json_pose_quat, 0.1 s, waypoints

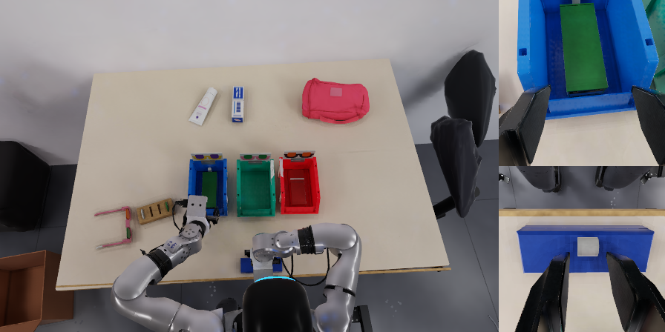R 158 4 59, -17 -1 -98, -4 100 0, 28. L 318 171 88, 74 -9 -67, -10 -99 3, 62. Camera 33 38 1035, 41 0 -91, 0 -100 0
{"right": {"position": [0.158, 0.004, 0.059], "rotation": [0.088, 0.022, -0.996, 0.003], "gripper": 0.028}, "left": {"position": [0.318, 0.171, 0.088], "rotation": [0.034, 0.912, -0.039, 0.408], "gripper": 0.062}}

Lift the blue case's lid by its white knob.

{"right": {"position": [0.156, 0.002, 0.053], "rotation": [0.095, 0.025, -0.995, 0.004], "gripper": 0.027}, "left": {"position": [0.318, 0.170, 0.088], "rotation": [0.032, 0.909, -0.038, 0.413]}}
